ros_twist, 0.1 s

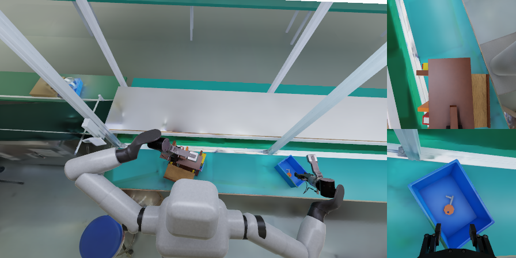R 306 -680 164, 48 -14 -86, 3 -98 18, 48. L 317 92 321, 10 -30 -95, -95 24 -18, 12. Camera 12 8 1196, 49 1 -87, 6 -100 2

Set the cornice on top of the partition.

right_twist: {linear: {x: 0.000, y: 0.000, z: 0.000}, angular: {x: 0.00, y: 0.00, z: 0.00}}
right_gripper: {position: 0.048}
left_twist: {linear: {x: 0.018, y: -0.007, z: -0.129}, angular: {x: -0.02, y: -0.04, z: 0.00}}
left_gripper: {position: 0.000}
